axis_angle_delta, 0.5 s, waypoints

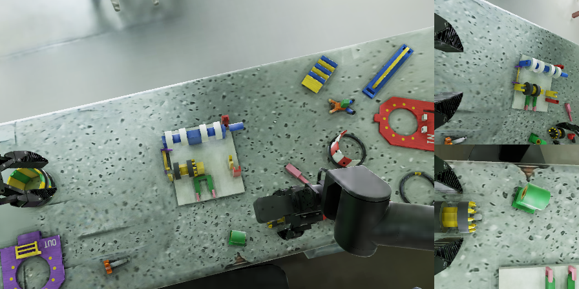R 260 -187 22, -1 25 -97, 100 4 0, 61. L 400 300 211, 14 -56 -82, -97 -25 0, 55. Camera 148 -13 1018, 31 -5 -95, -17 -99 0

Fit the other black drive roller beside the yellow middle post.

right position: 0.0 0.2 -0.2; rotation: 0.72 0.37 0.58 0.1; gripper: 2.1
left position: 0.0 0.0 0.0; gripper: 5.6
